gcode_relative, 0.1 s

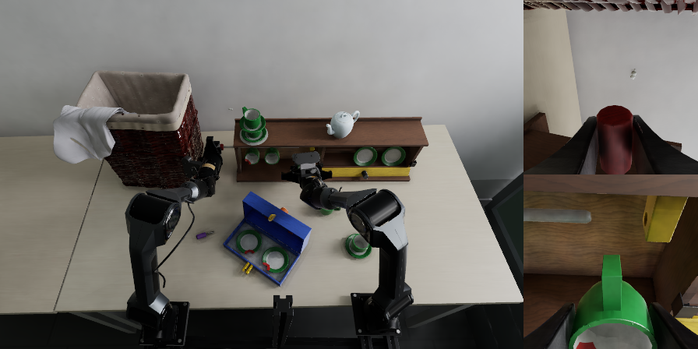R 462 -139 104, 85 -3 -52, -3 -100 1, 51. L 527 162 150, 95 -9 -31, 31 -2 95, 23. Camera -158 4 998, 55 0 -83, -3 -100 -3

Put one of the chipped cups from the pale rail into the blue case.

T1 G91 G1 X-9.2 Y5.2 Z6.5 A-2.2 B0.4 C4.7 S40.8
T2 G91 G1 X0.0 Y0.5 Z0.0 A0.1 B0.0 C0.3 S12.2
